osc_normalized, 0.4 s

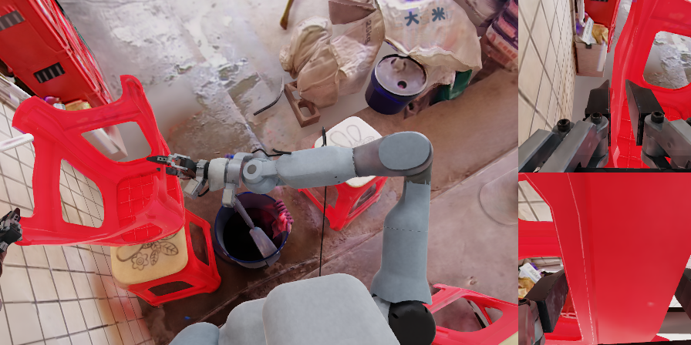R 479 297 859, 31 95 -3, -2 4 100, 76. L 371 589 955, 79 17 -59, 30 -95 13, 13. Camera 105 72 1637, 36 -7 -93, -18 -98 0

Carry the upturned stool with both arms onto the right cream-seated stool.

[0.002, 0.003, 0.001, 0.000, 0.000, 0.000, 0.31, 0.000, -0.002, -0.001, 0.000, 0.000, 0.000, 1.00]
